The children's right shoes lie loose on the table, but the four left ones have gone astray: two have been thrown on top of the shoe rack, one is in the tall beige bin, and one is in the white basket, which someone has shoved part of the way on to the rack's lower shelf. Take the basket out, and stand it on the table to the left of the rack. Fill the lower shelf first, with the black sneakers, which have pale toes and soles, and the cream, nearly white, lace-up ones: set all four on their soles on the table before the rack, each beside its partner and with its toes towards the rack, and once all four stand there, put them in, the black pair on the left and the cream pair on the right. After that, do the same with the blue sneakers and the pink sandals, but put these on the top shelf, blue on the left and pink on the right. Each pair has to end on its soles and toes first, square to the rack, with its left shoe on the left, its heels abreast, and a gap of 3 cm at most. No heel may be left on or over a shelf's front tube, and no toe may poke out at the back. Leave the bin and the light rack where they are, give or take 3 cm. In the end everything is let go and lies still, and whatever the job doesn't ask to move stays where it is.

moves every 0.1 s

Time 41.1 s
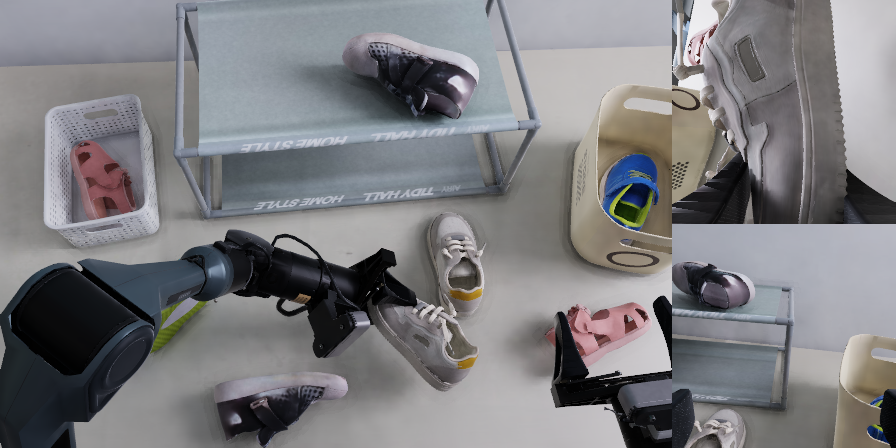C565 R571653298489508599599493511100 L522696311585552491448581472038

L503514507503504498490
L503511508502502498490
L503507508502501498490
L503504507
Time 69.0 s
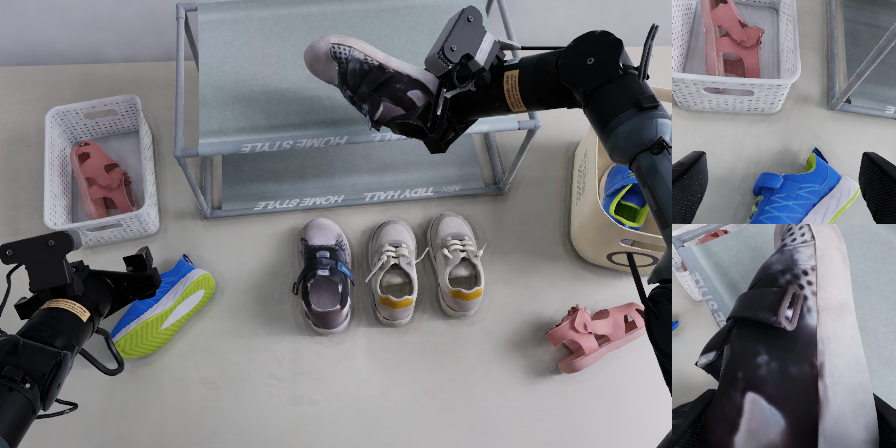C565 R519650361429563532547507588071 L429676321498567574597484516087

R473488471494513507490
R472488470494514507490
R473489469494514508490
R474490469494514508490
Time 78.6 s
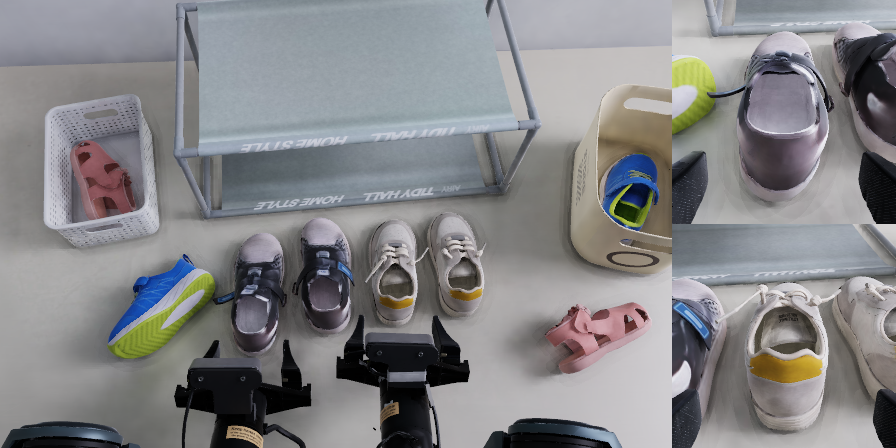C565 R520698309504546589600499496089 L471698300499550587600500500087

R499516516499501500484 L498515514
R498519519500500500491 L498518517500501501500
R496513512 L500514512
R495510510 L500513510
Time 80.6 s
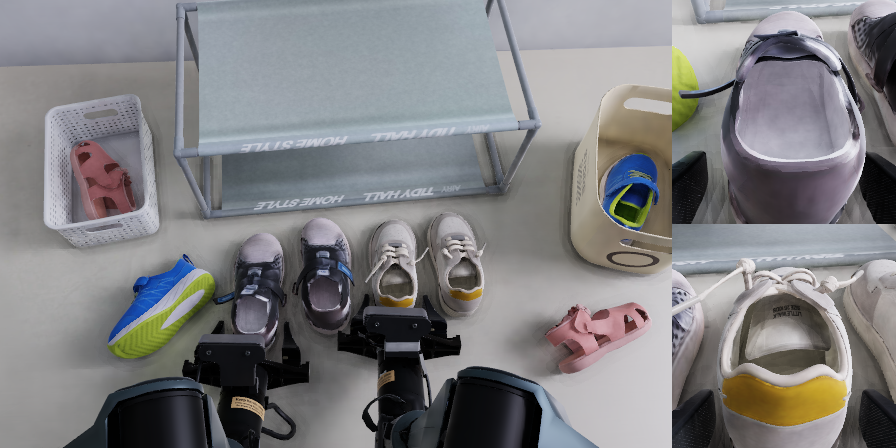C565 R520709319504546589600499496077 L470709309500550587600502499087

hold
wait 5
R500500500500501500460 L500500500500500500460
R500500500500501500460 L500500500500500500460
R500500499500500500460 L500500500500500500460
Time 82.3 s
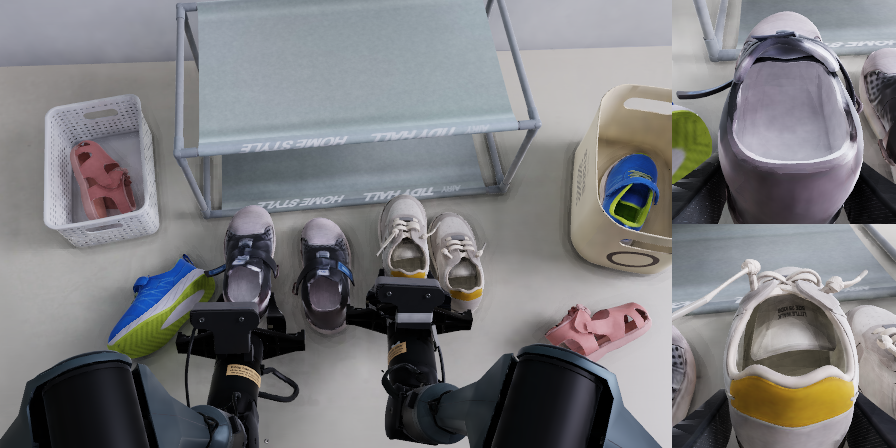C565 R524700327503547588600501496059 L467702319497550587600501503062

R506480539505495499490 L493483543504498500490
R501483540505495499490 L494484543505499500490
R496485542506495500490 L494484543505499500490
R490487543506495500490 L497486544505499500490
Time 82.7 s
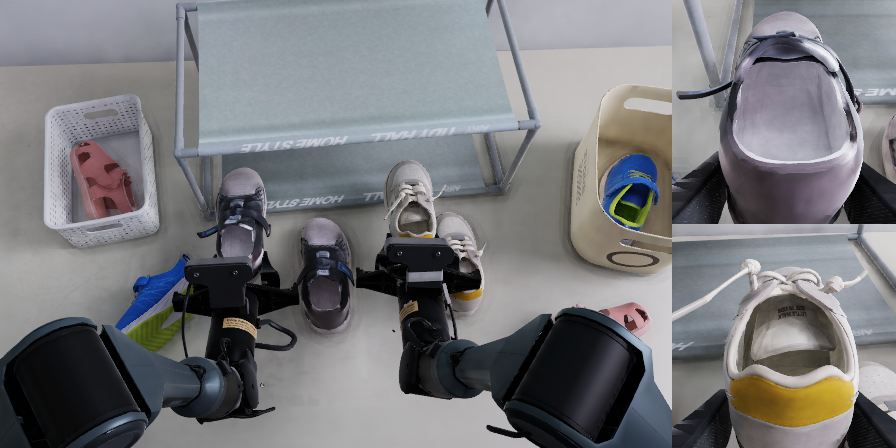C565 R526696340500544590600501499059 L465698333494547588600500506062

R487492543506496500490 L499489545505500501490
R486496542506496499490 L500492545505500501490
R485501542505496499490 L505498544505500501490
R484504541505496499490 L509502544505500501490
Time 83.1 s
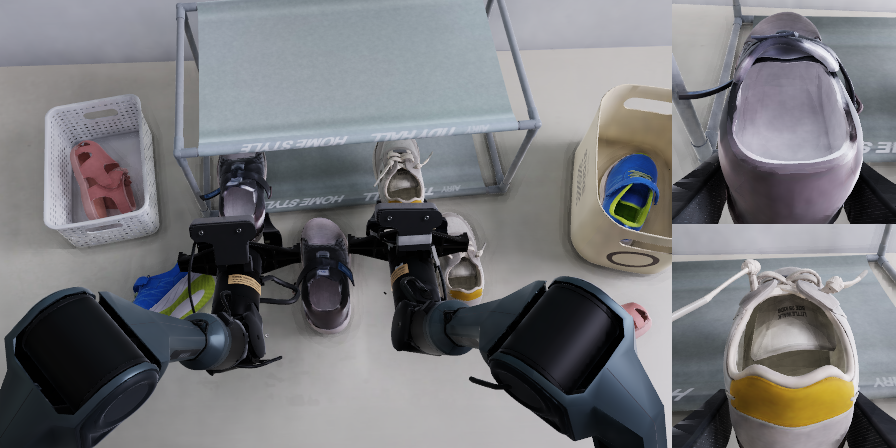C565 R522698354498541591600501502059 L466698348493544590600500508062

R484505540505497500490 L512503542504500501490
R487505540505498500490 L511504543504500501490
R491504541505498500490 L509505543504500501490
R494503539505499499490 L507505540503501501490
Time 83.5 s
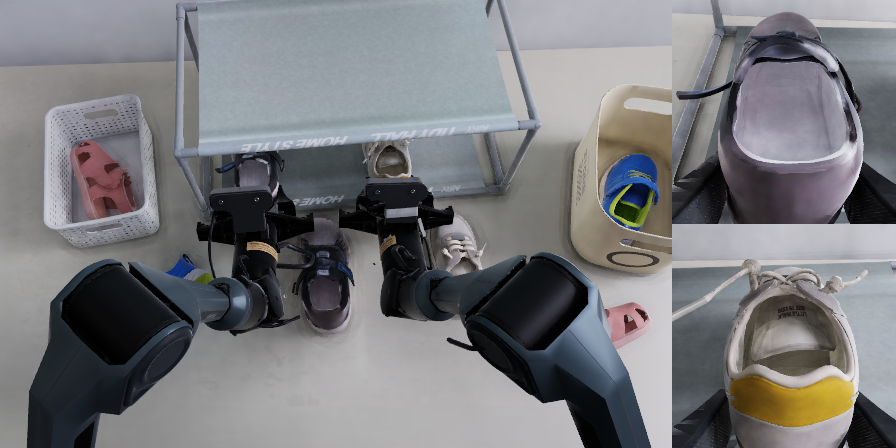C565 R519702366496539592600501503059 L469702361492542590600500509062

R496500530504499499490 L505501529503501501490
R496501524502499499490 L503502523501501501490
R496502520500499499490 L502503520499501500490
R496502519499499499490 L501504519
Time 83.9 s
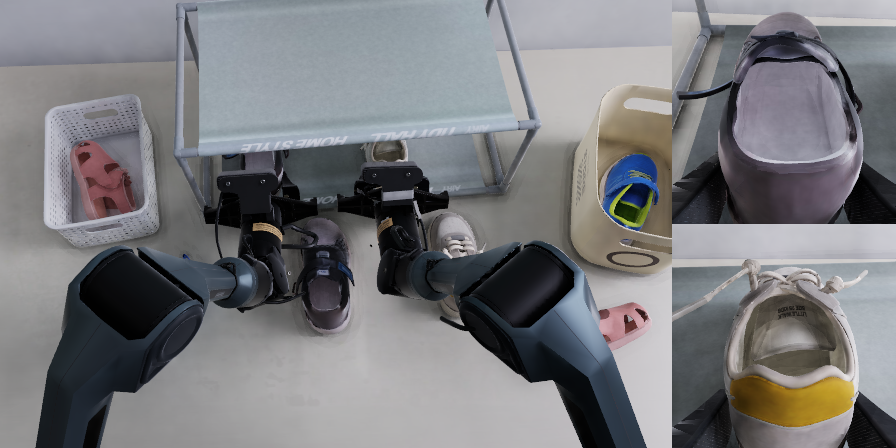C565 R519706373496540591600501504059 L470705368492544590600501508062

R497501517 L500503517499500500490
R498499515500499500490 L501501514
R499498513 L501500512500500500490
R499498512501500500490 L500499511
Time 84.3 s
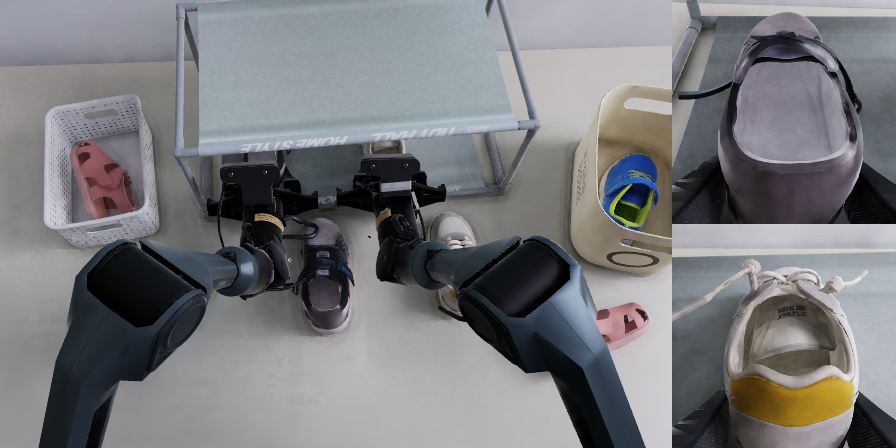C565 R518708376496543590600501504059 L470708372493546589600501508062

R498497512 L500499510500500500490
R498498511501499499490 L500499510
R500499509 L500500508499500500490
R501499507 L500500506
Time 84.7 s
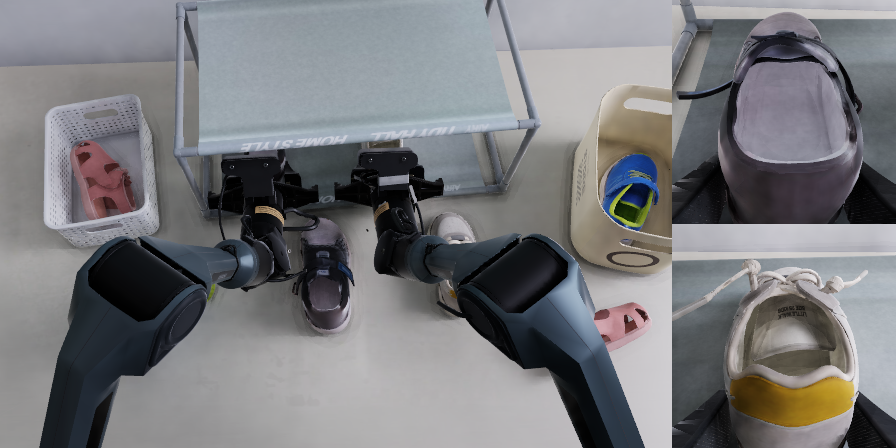C565 R518708379495543590600501505059 L471708375493546588600501507062

R501499505 L500500503
R501499504
R501499504
R501499503
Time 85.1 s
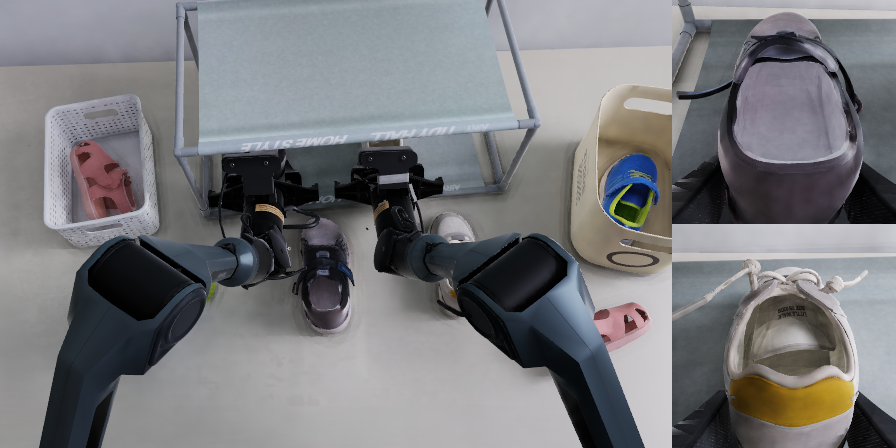C565 R518708379495543590600501505059 L471708375493546588600501507062

R501499503
R501499502
R501499501
hold
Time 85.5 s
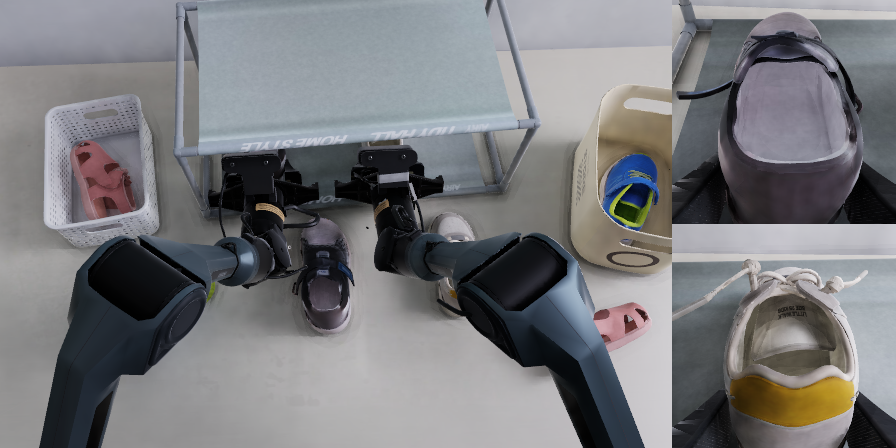C565 R518708380495543590600500505059 L471708375493546588600501508062

hold
R501499500500501500516 L499500500500500500516
R501499500500501500516 L499500500500500500516
R501499500500501500513 L499500500500500500513
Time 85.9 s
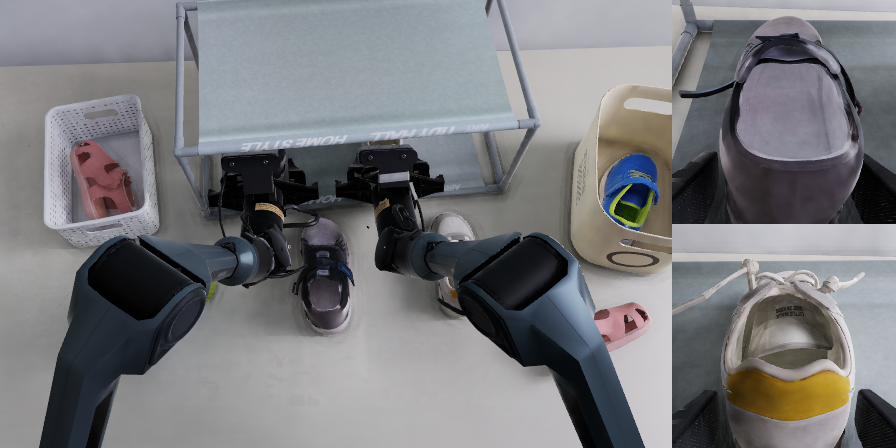C565 R518708380495543590600500505073 L470708375493546588600501508075

hold
hold
hold
hold
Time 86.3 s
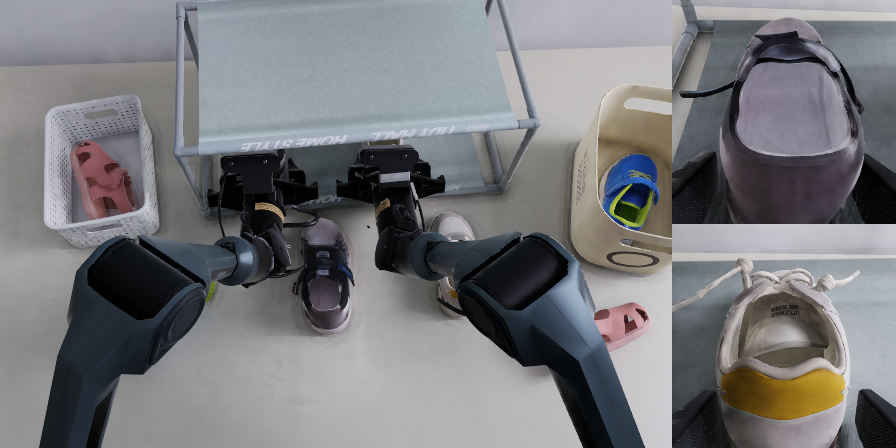C565 R519708380496543590600500504073 L470708375493546588600501508076

R499494488 L502495485
R500490476 L504490472
R501491478 L503489475
R500488473 L506484472
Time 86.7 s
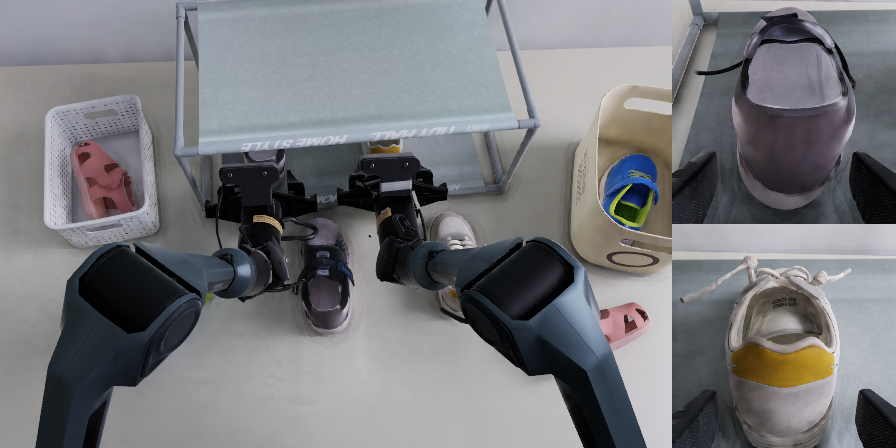C565 R519706375496543590600499505073 L470707369493548588600502507076

R501486468499499501500 L505481468
R504484463 L505479461
R503488472 L504484470
R510481468 L507473467501500497500
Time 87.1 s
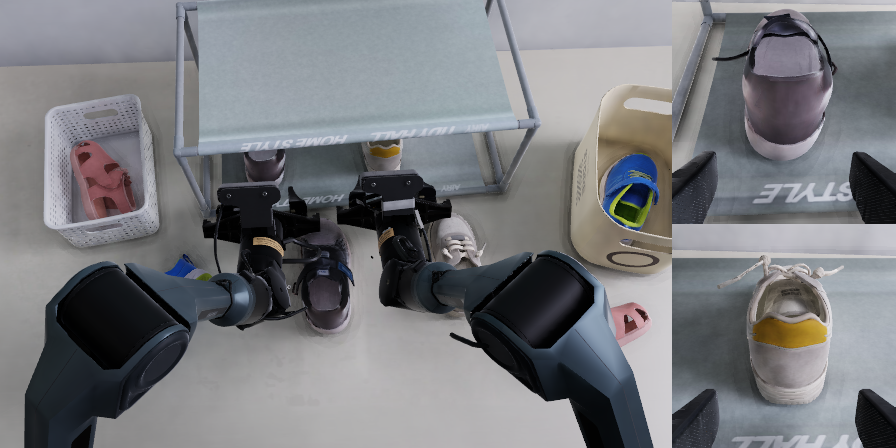C565 R519701365495543590600499506073 L472701358493547588600502507076

R517473461499502501500 L510461461502500496500
R521473458 L515461458502501497500
R521478461 L516469459502502498500
R521484464499502500500 L515477461
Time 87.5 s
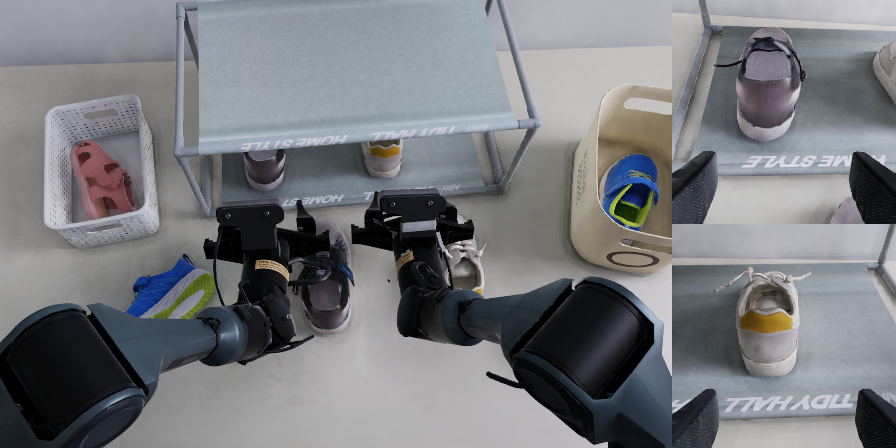C565 R524693352497543590600499504073 L476690346497546589600497505076

R515491474 L509485472501501499500
R516493474 L511489472
R519494471 L514490467501501500500
R522494466499501500500 L518490461502502500500
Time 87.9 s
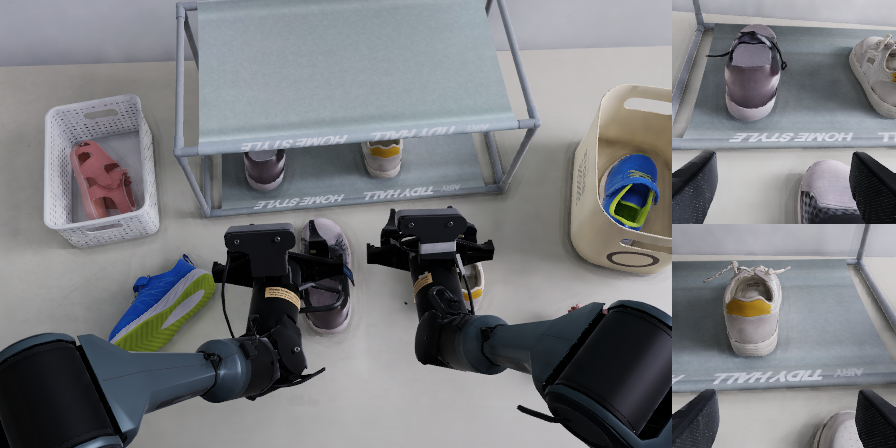C565 R530690344498544590600499502073 L481686336499546589600495504076

R517496473 L512492470
R517497473 L511495471
R519499470499502500500 L514496468501500500500
R522500465 L518497462
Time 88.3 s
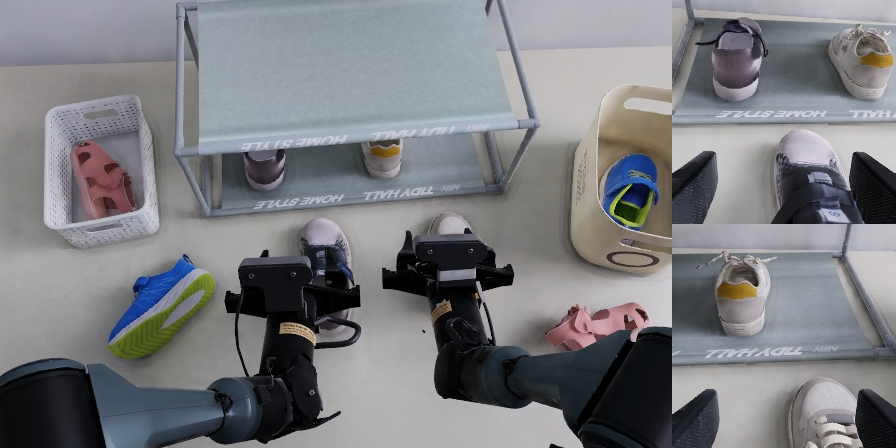C565 R535688334499544590600498501073 L487685325501545590600494502076

R518500473 L513498471501501500500
R518504473498502501500 L513503472
R518508470 L515508470501500501500
R520511467497501501500 L518511467
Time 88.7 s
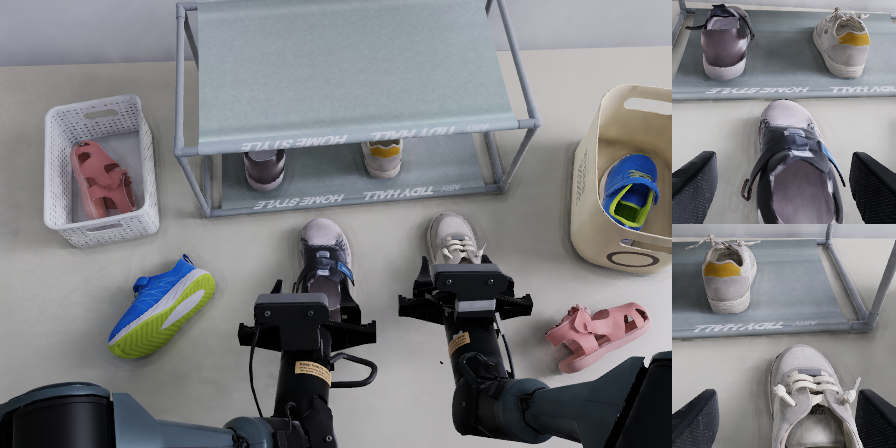C565 R539689325501546589600499500073 L492686315502544590600496500076

R517509473 L514509474
R512510479498501501500 L509513483500498501500
R508512483498501501500 L505516490500497502500
R507514484 L504517493500497502500
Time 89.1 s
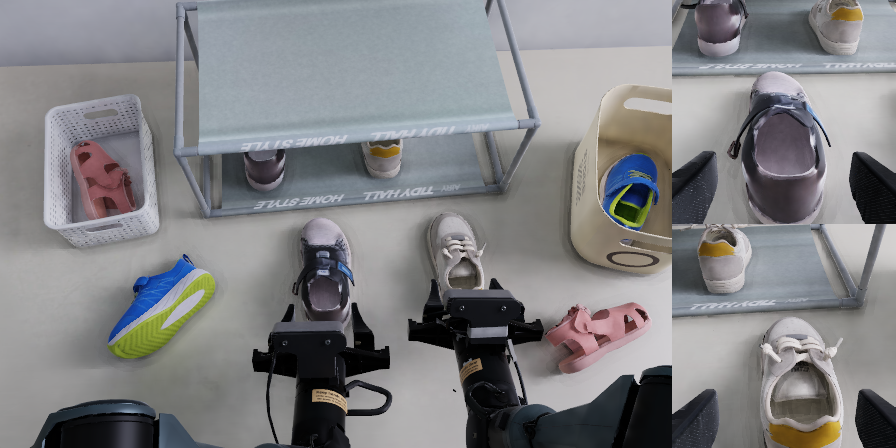C565 R542692318500547588600501500073 L495691310500545589600498502076

R508515486497501499500 L503515494
R508514488497501499500 L502512494
R508512489497501498500 L502509495501498500500
R508511490498501498500 L503508496
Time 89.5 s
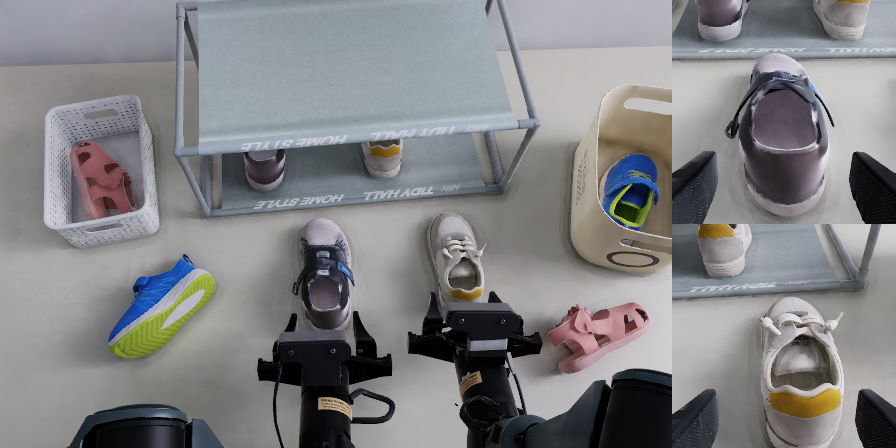C565 R542695315500549587600501499073 L495696308498545589600499503076

R508510491 L503507496500499501500
R508510492498501499500 L502507496
R508509492 L502507495
R508508493 L502505496
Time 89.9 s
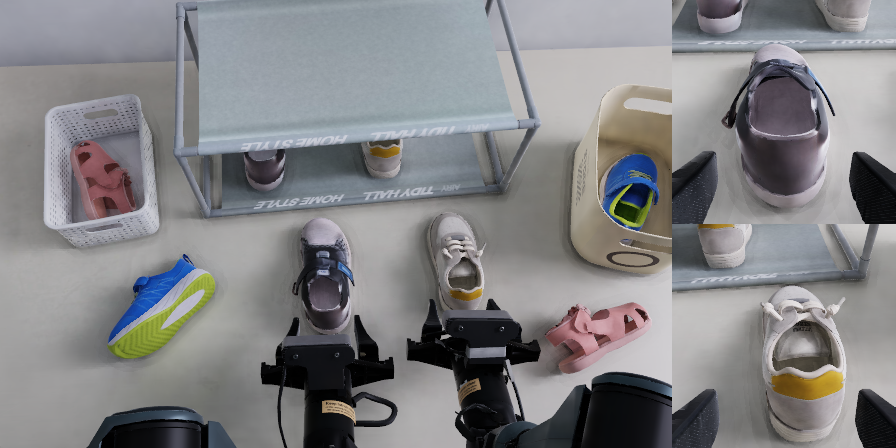C565 R541697313500549587600502499073 L496698308497546589600500504076

R508506495 L501502497
R507504497 L501500498
R507503497 L501499498
R507503497 L501500498
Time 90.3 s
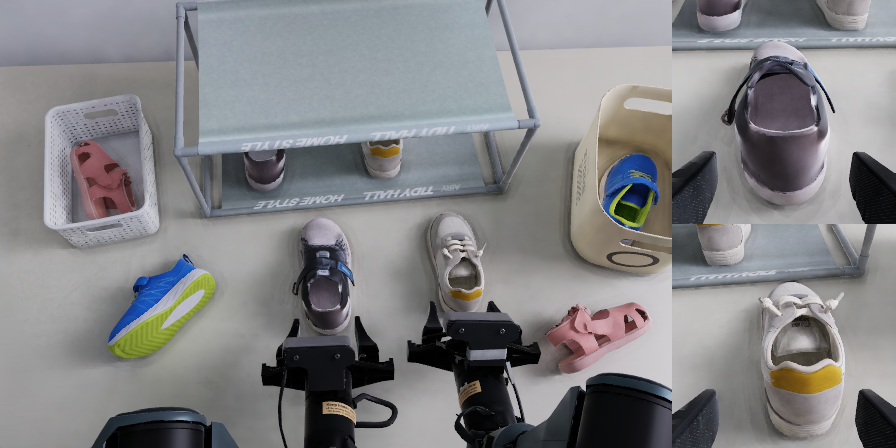C565 R542697313500550587600502499073 L496699308497546589600500504076

R507503497 L501500498
R506503498 L501499498
R503502499
hold
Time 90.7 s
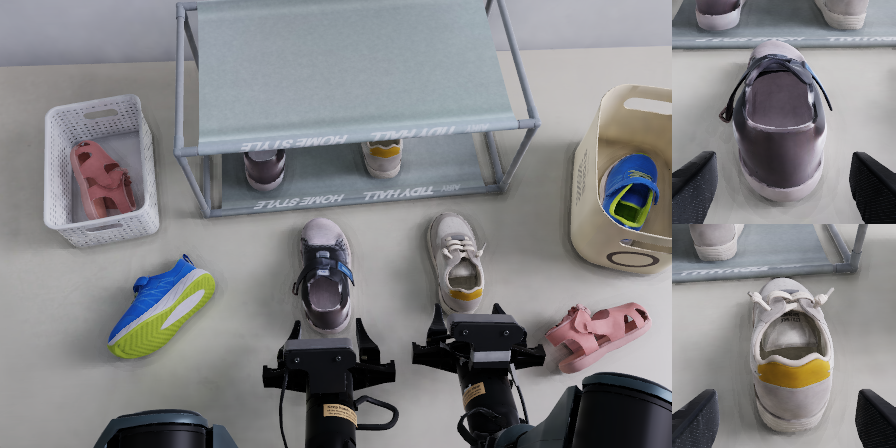C565 R543698312501550587600501498073 L496699307497546589600499504076

hold
hold
hold
R500508508500499499511 L498509509500498501512
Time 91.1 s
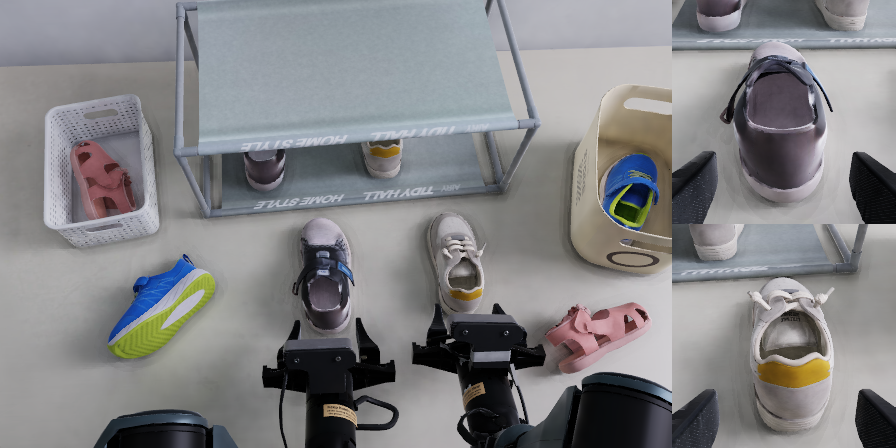C565 R544698313502550587600500498076 L496699307497545589600500504079

R499514514500498499511 L497517516499498501512
R497516517500497500506 L497519518499498501506
R495514516500496501500 L498517518
R493512515500496502500 L500515515
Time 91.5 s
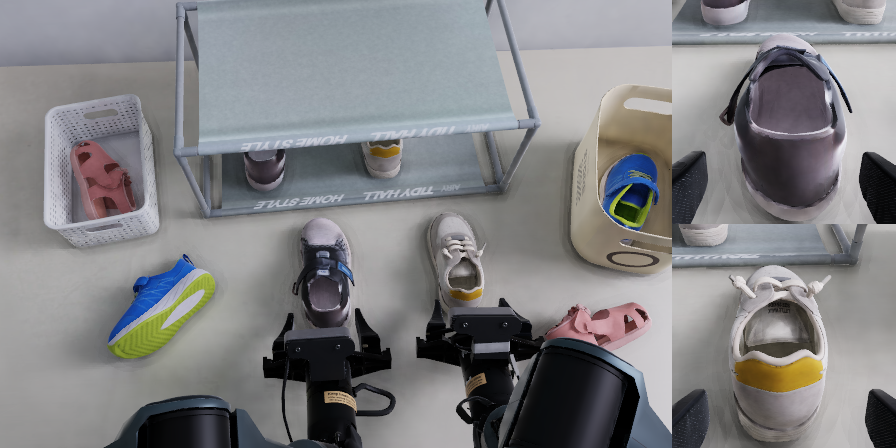C565 R546704316502551586600497500084 L495704312493545589600501507087

R492509514501497503500 L501512512499500499500
R492507513501498503500 L501510510
R492506511501498502500 L501509508
R493505510 L501508508499500500500
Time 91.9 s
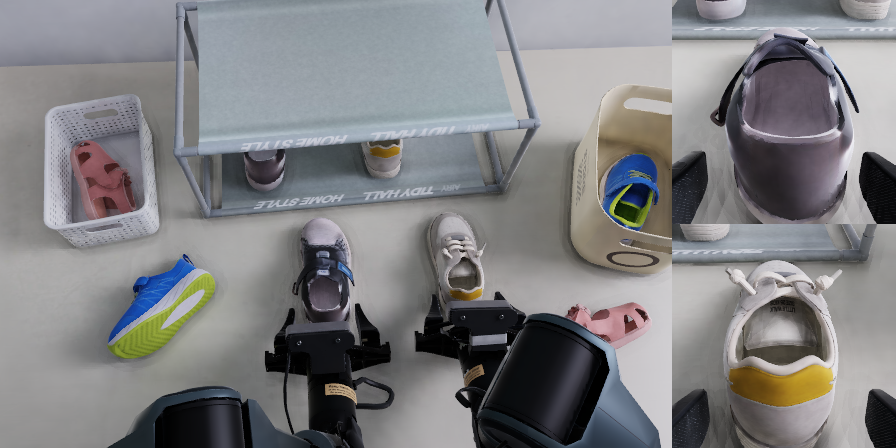C565 R545707319500551586600498502084 L495707314493545589600501508087

R493505510 L501508508
R494505510 L500508508
R494504509 L500507507
R494502507 L501505504
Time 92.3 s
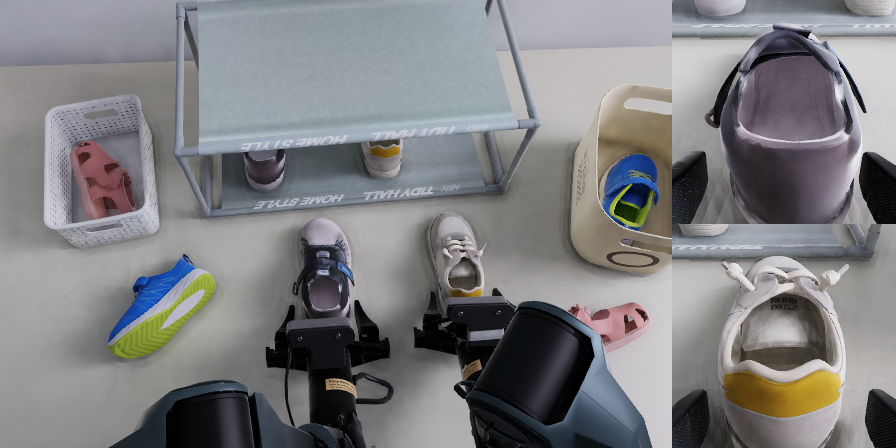C565 R545709321499551586600497502084 L495709316492545589600502508087

R494500505 L501503503
R494499504 L501502502
R495499504 L501502502
R495499504 L501502502
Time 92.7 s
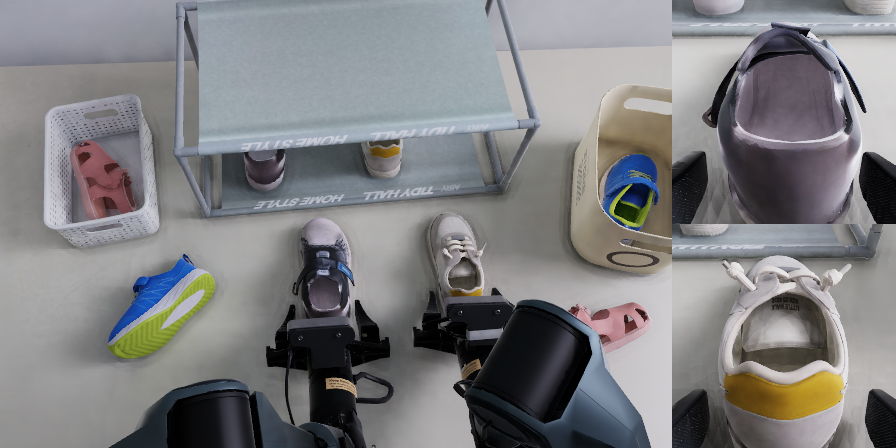C565 R545709322499551586600498502084 L495709316493545589600501508087

R495499504 L501502502
R496499503
R497499502
hold
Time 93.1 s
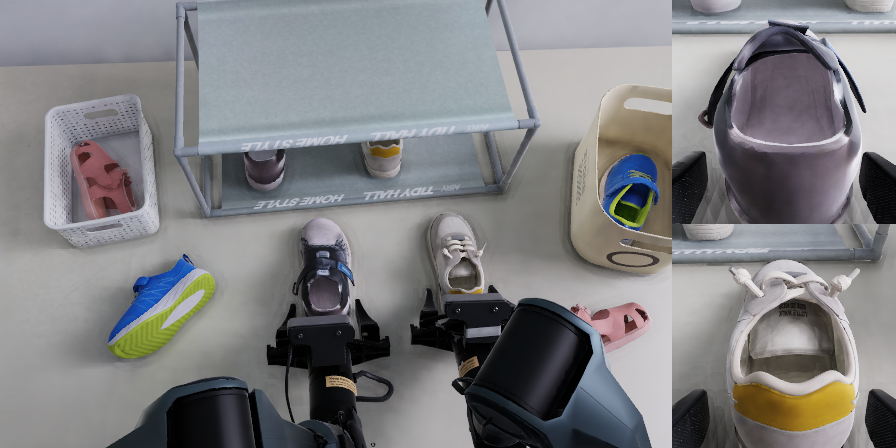C565 R544709322498551586600499503084 L495709317493546589600501507087

hold
hold
hold
R500500500500499500460 L499500500499499500460
R500500500500499500460 L499500500499499500460
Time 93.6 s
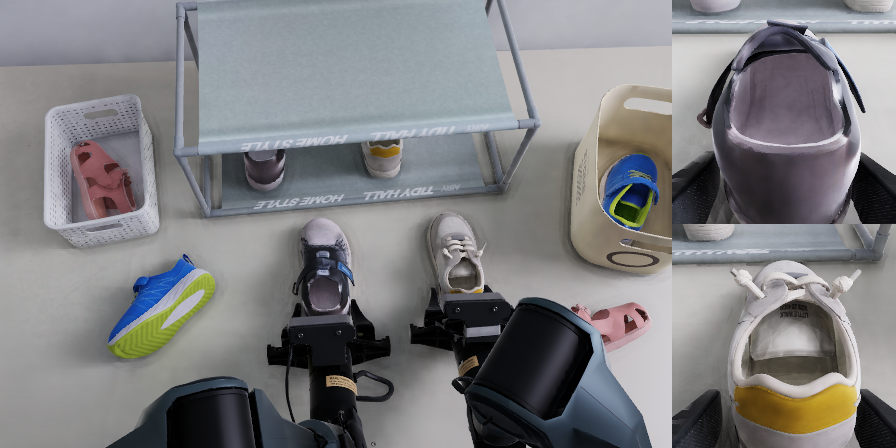C565 R544709323498551586600499503064 L495709317493546588600501507069

R500500500500499500460 L499500500500500500460
R500500499500499500460 L499500499500499500460
R500500499500500500460 L499500499500499500460
R500499500500500500460 L499500500500500501460
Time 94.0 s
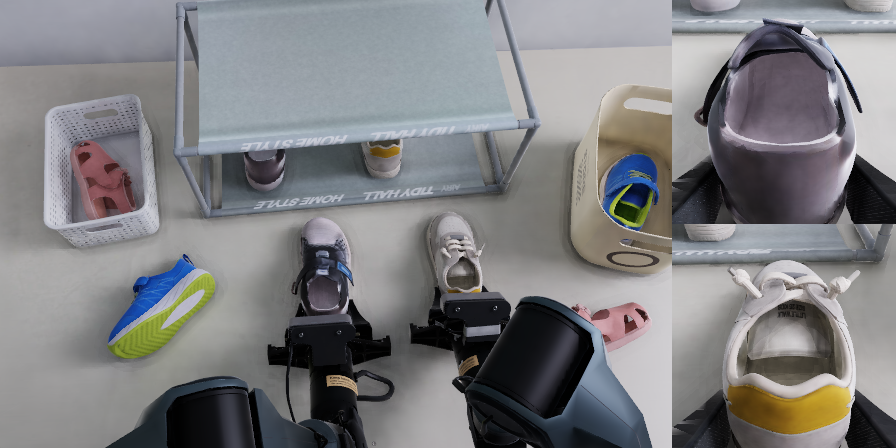C565 R544709323498551586600499503058 L495709317493546588600501507065

R498486510501499500490 L498485512
R496472520502499500490 L498471523501499501490
R495473532503499500490 L498472536503498501490
R493481540504499500490 L499477543506498500490
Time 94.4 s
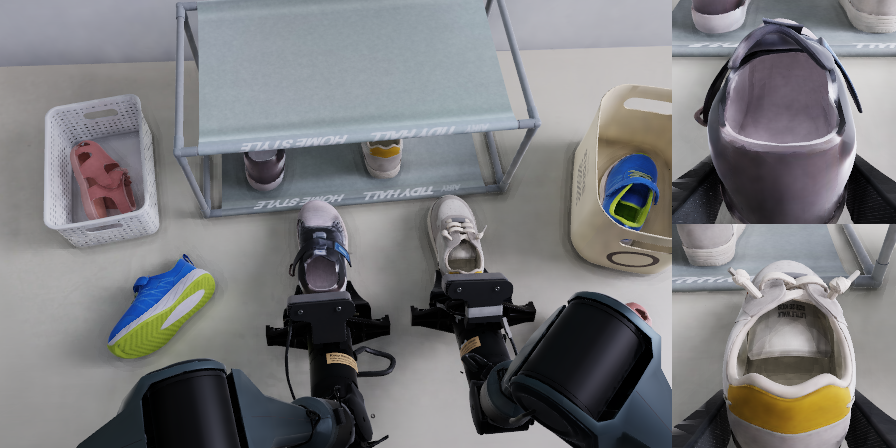C565 R543704329498550587600499503058 L494705324490547588599502510065

R492489544505498500490 L499485545506499500490
R493492532504498501490 L501489532505501501490
R494494532504498500490 L502492532504502501490
R495496536503498500490 L501493536505502501490
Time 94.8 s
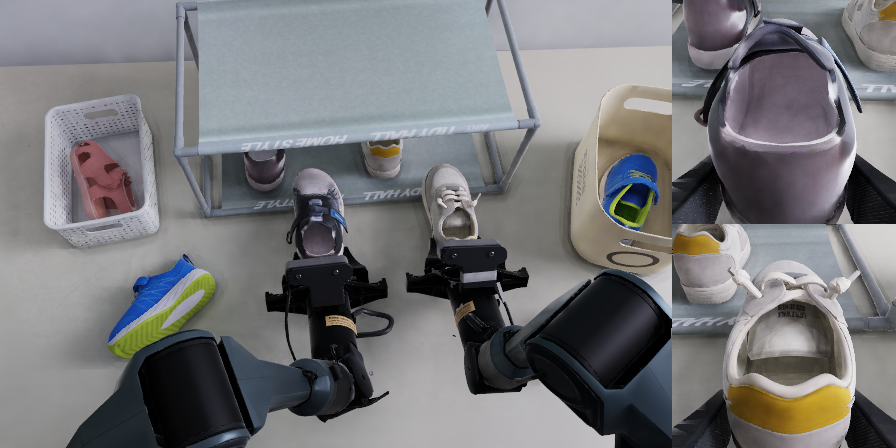C565 R542702341496547588600500505058 L494703336489544589599501512065

R495496543504498500490 L502492543505502501490
R496496532503498500490 L501492534505502501490
R496496532503498500490 L500492534505502502490
R495496536503498499490 L500492537505501501490
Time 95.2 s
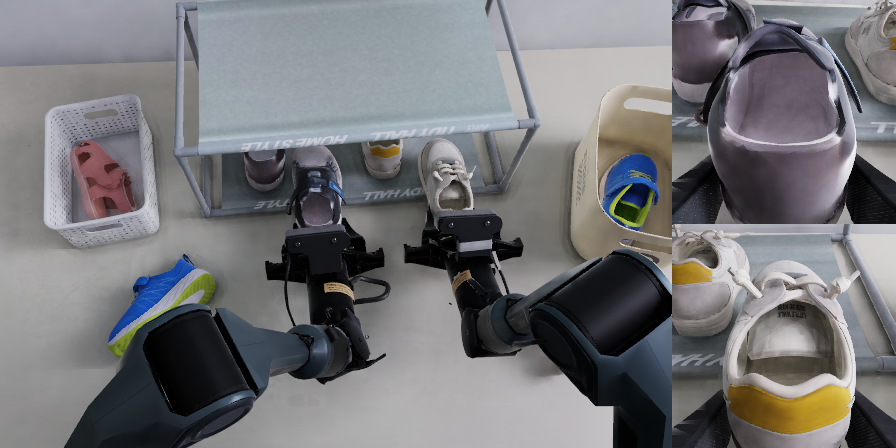C565 R541702352494544589600501506058 L493703347489541590599500512065

R495495544504498500490 L500492543505502501490
R496495533504499500490 L500491533505502501490
R496496533503499500490 L499493533505502501490
R495498536 L499494537504501501490
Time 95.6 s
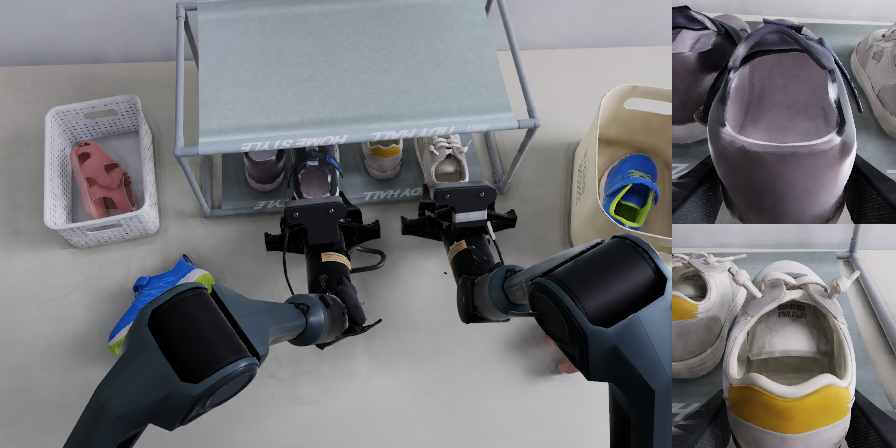C565 R541702363493542590600501507058 L492704359489539591599500512065

R494498541503500499490 L500495540504502501490
R495497533 L499493533504502502490
R496500526501499499490 L499497527502502501490
R497504522498499499490 L501500522500501501490
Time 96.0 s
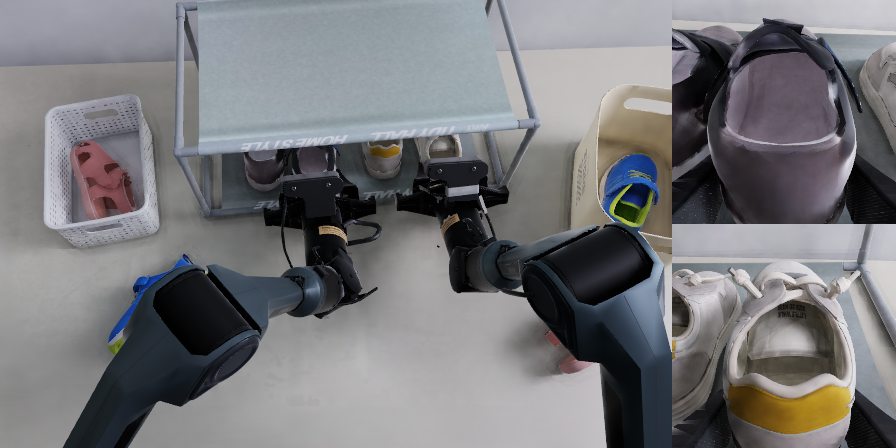C565 R540704373493542590600501507058 L491705369489538592599500512065

R497505520 L503501519499502500490
R497503517498500500490 L503501516499502500490
R498501515 L500500514499501500490
R498499513499500500490 L500498512
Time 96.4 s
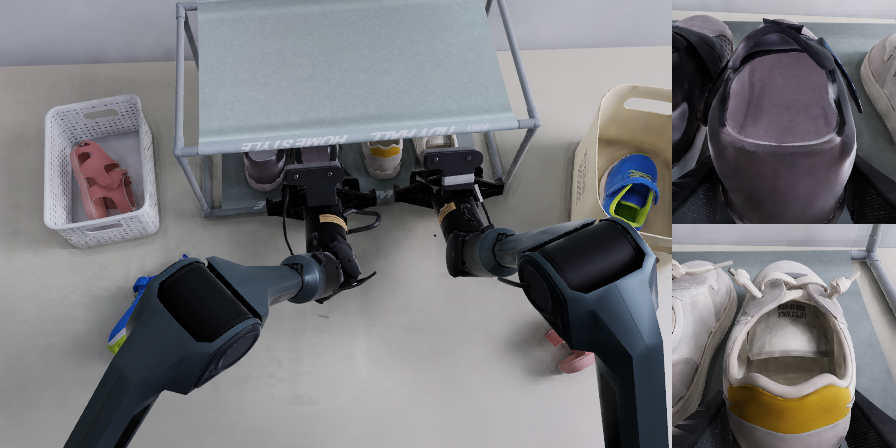C565 R539708378493546589600501508058 L492708373490542590599501510065

R499498513 L500497511500500500490
R498498512500500499490 L501496511
R498498512 L501498510500500500490
R499499510499500500490 L500498509
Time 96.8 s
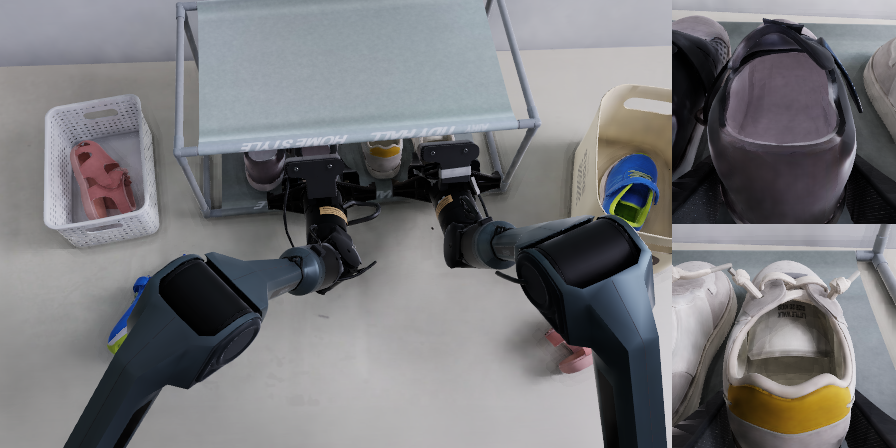C565 R539708380492546588600500509058 L492709376490542590599500510065

R500499508 L500498506
R501499505 L500498504
R501499503 L500498502
R501499503 L500498502
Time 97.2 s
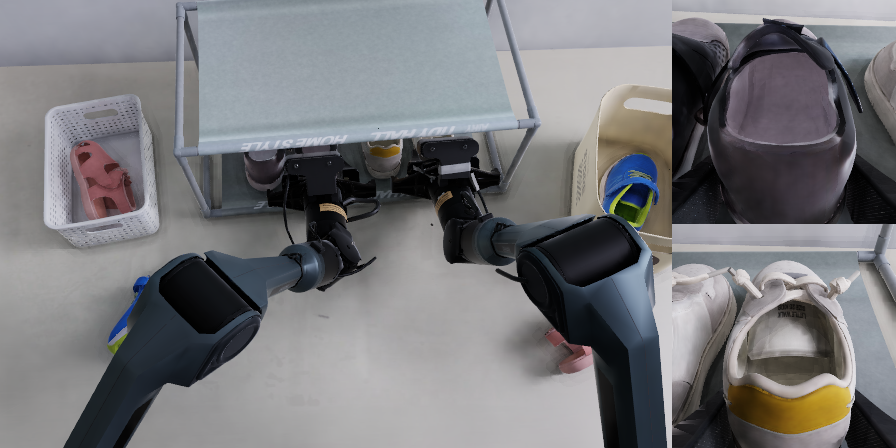C565 R539708381492547588600501509058 L492709377490543590599501510065

R501499503
R501499503
R501499502
hold
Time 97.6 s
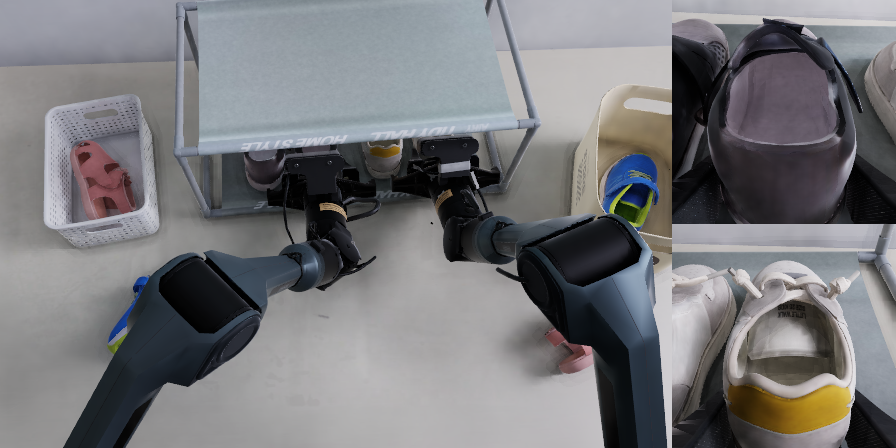C565 R538708382492547588600500509058 L492709377490543590599501510065

hold
hold
R501499500501501500516 L500499500500500500516
R501499500501500500516 L501499500500500500516
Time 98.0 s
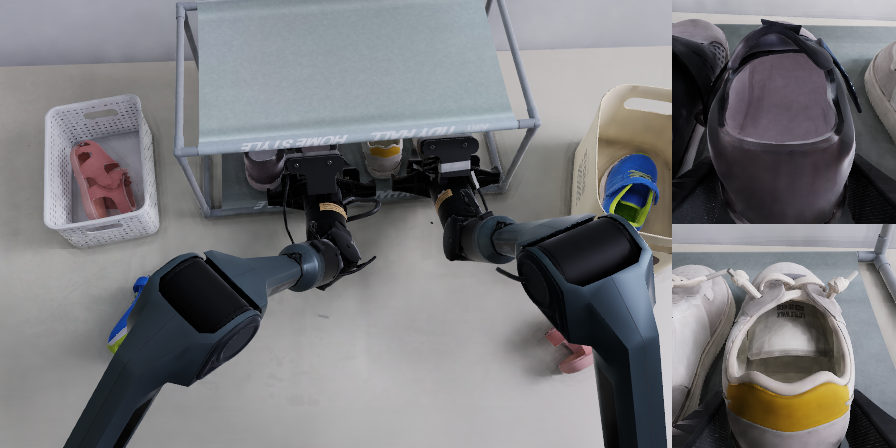C565 R539708382493547588600501508065 L492709377490542590599501510072

R501499500501500500513 L501499500500500500513
hold
hold
hold
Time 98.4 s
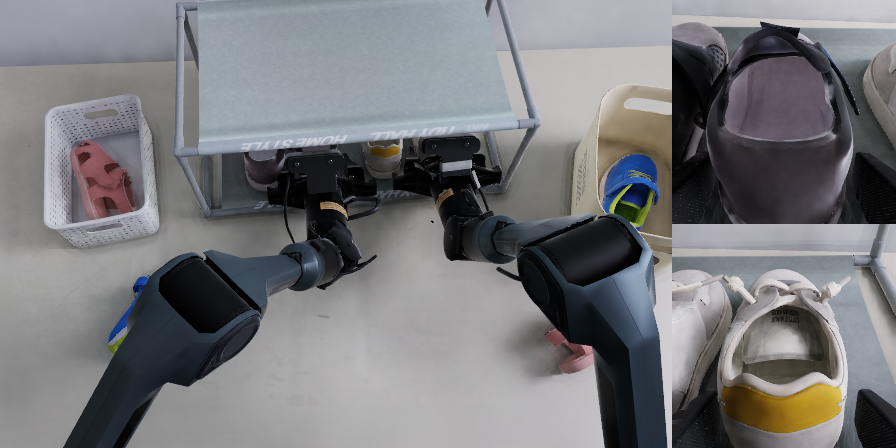C565 R539708382493546588600501508072 L492708377491542590599501510079

R499501499
R501498485 L502498486
R502495470 L504494472
R503491459 L504491461
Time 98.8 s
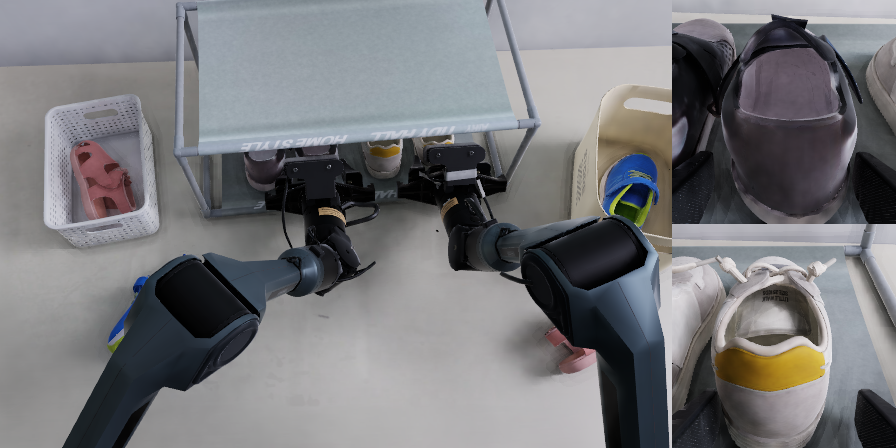C565 R541708377494547588600500507072 L491708373490543590599502510079

R502486457500499500500 L508489456
R501484457 L508488455
R500488471 L505492469
R502491478498496497500 L490489477496501497500
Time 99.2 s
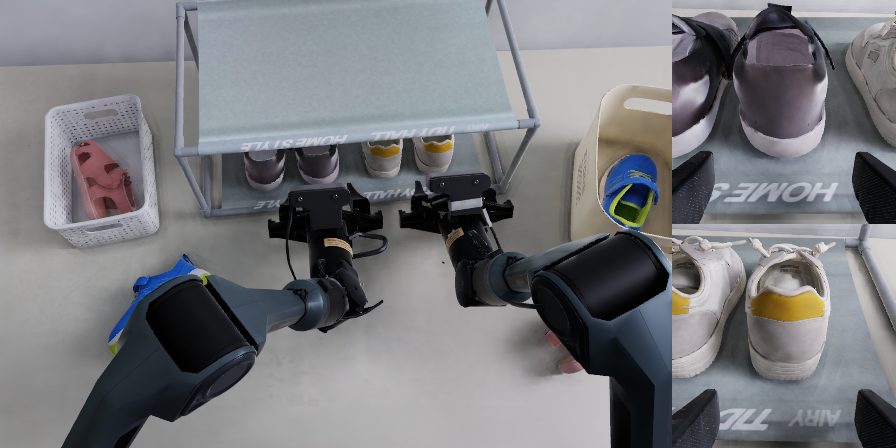C565 R541704365492548588600499509072 L493704361491543590600502509079

R503492480496493494500 L476486480493502495500
R505493477494491491500 L468483479491503494500
R505497477493489489500 L465485481491504494500
R505500479493488489500 L464487482490505494500
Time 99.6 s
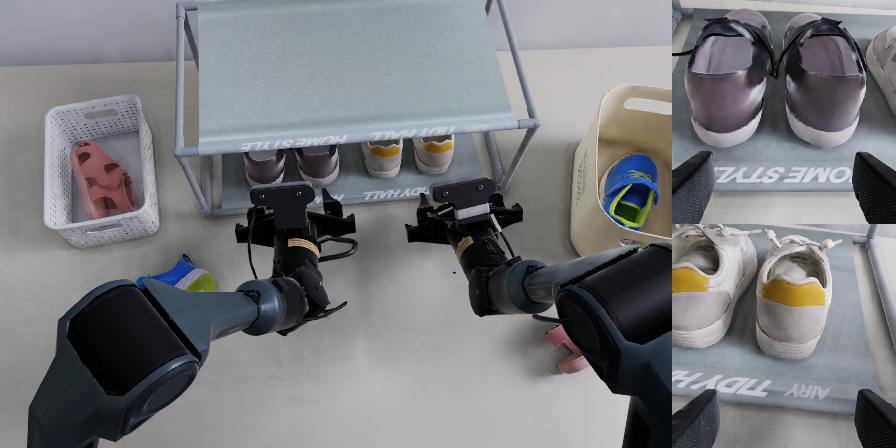C565 R542702359489553584598492518072 L482697355495551586600497507079

R505501480493488489500 L464488482490505494500
R505502481493488489500 L464489481490505494500
R505502481493488488500 L464491481491505494500
R506503481493488488500 L464492481491505494500
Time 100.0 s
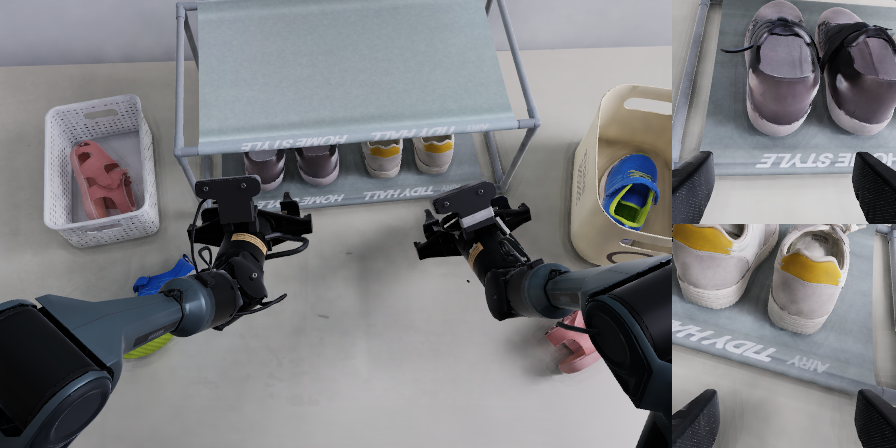C565 R543702354485560579593483531072 L469692351502560580599491504079

R506503481493488488500 L463493482492504494500
R506502481493488489500 L462493484492503495500
R506502481492488489500 L461493485492503495500
R505502485494491492500 L475497488494502497500
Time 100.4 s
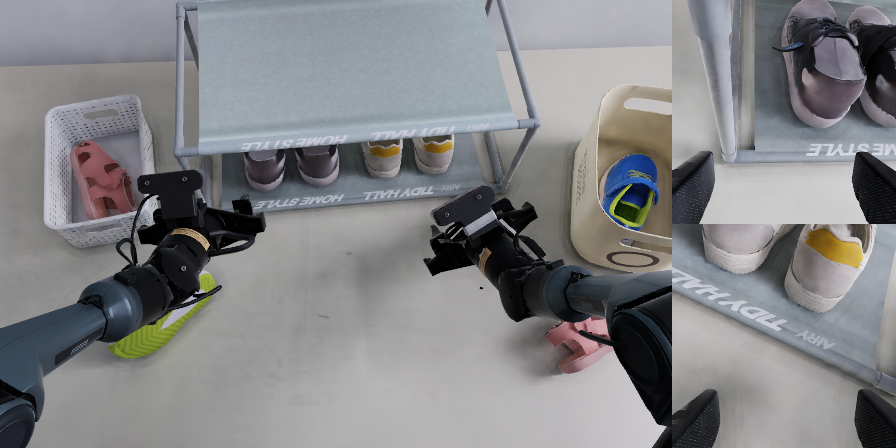C565 R544702349482567572586476544072 L456688348507565576599485503079

R505502485494491491500 L475498489494502498500
R506501483494490490500 L470497489493501498500
R507501481494489489500 L462496489492501498500
R506502485495492492500 L474498491494502499500
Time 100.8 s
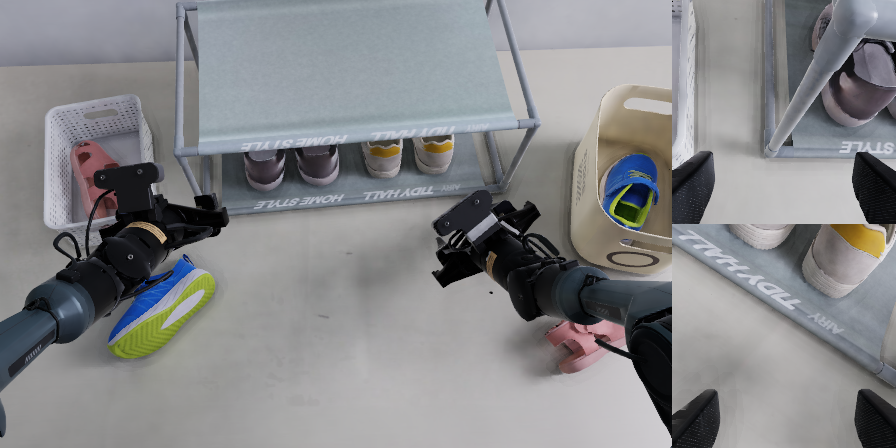C565 R546702345481572566579471554072 L445685346509569572598482506079

R506502485495492492500 L475499496493501499500
R507501483494491491500 L471498501491500499500
R508501481494489489500 L464494505490499499500
R509501479493488488500 L461496511488497500500
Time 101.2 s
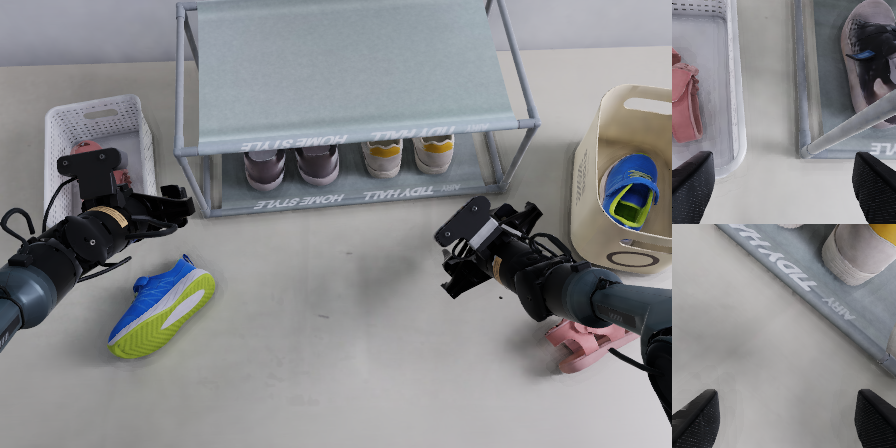C565 R547701341481577561570468563072 L435683348509574566598482508079

R509502479493488487500 L462502515487497501500
R510502478493489487500 L463506517486496500500
R510502478493489487500 L465509519484494500500
R511502477493488487500 L465510520483492501500
